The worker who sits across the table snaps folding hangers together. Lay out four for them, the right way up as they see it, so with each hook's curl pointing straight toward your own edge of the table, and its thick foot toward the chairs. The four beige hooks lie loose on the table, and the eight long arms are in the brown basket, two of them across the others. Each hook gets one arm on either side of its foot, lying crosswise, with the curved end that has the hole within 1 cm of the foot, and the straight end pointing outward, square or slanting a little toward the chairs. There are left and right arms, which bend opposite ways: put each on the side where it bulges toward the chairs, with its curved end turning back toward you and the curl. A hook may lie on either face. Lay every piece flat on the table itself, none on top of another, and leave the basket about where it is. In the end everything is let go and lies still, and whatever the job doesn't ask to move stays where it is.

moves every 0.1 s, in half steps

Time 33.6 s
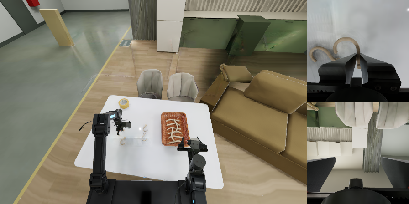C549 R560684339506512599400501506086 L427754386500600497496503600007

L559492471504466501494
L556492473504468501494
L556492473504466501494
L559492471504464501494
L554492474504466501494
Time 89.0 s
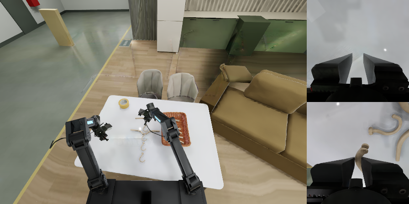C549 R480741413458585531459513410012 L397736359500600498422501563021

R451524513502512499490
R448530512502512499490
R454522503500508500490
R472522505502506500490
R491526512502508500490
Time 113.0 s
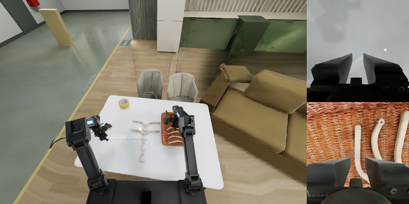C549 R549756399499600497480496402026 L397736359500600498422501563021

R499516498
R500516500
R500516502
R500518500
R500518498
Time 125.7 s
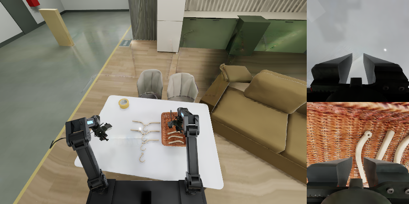C549 R552755391487598488506489401021 L397736359500600498422501563021

R497498495
R497498495
R499498496
hold
hold
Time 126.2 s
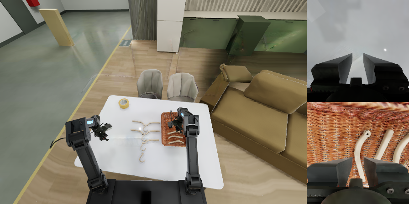C549 R552755390486598487506488401021 L397736359500600498422501563021

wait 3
R500504502500500500506
R500510500500502500506
R500516500
R500520500
R500524498
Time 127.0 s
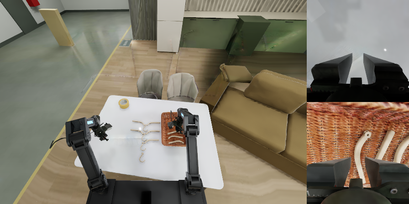C549 R552757390486598487506488401026 L397736359500600498422501563021

R500524498
R500522498
R500520498
R500514500
R500510500
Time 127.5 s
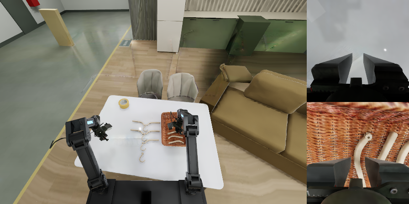C549 R552760389486598487506488401026 L397736359500600498422501563021

R500506500
R500506500
R500506500
R500506500
R500506500
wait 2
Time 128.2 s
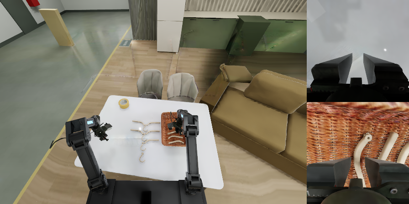C549 R552761389486598487505488401026 L397736359500600498422501563021

hold
hold
R500498502500500500475
R500498502500500500475
R500500500500500500487
R500500498500500500490
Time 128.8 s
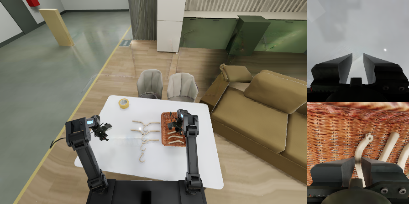C549 R552761390486598488505488401012 L397736359500600498422501563021

R500500498500500500490
R500500498500500500490
R498474500
R498448500500502500490
R478416497500508500490
R458400494500510500490
R437422488500510500490
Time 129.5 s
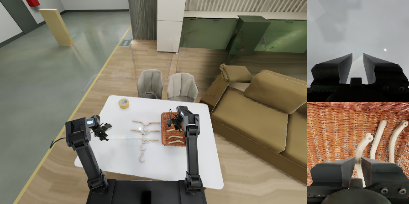C549 R548746389486598489501489401012 L397736359500600498422501563021

R428448484500510502490
R430466483498510500490
R429474486500510500490
R425480487502510500490
R425486487502510500490
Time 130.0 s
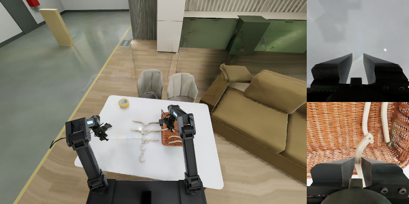C549 R531740385485598488495487401012 L397736359500600498422501563021

R424490489502510500490
R424490491502512500490
R424492491502512500490
R422494491504510501490
R422494491504510501490
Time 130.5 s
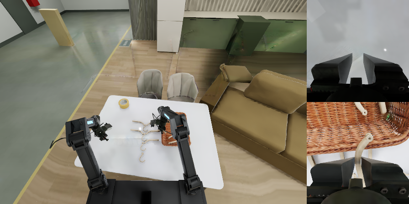C549 R514740381486598489488487402012 L397736359500600498422501563021

R424494491503510503490
R421492493503510503490
R421494495504510501490
R421498493502510500490
R422500489502510500490
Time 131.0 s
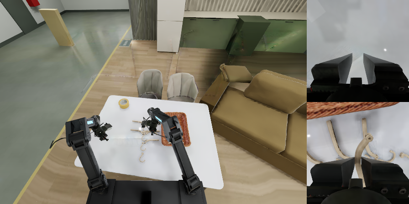C549 R496739378484598491482488402012 L397736359500600498422501563021

R425500487500512500490
R424498489502512500490
R424504489502510500490
R424508489502510500490
R427512488500510498490
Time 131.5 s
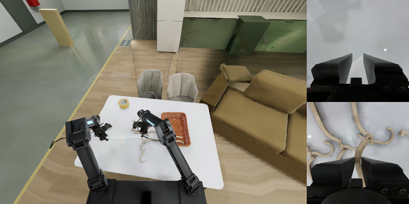C549 R478741375483598492475488404012 L397736359500600498422501563021

R431524489500510498490
R436534490502510499490
R446536493502510499490
R465522501504508499490
R478524505504506499490
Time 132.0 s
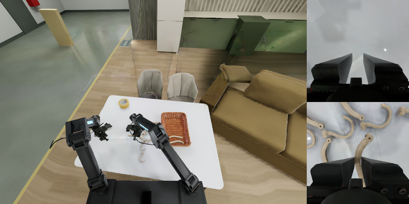C549 R466747371484598492469487406012 L397736359500600498422501563021

R487528509504506499490
R490534506504506499490
R488526505
R488520507
R490518506
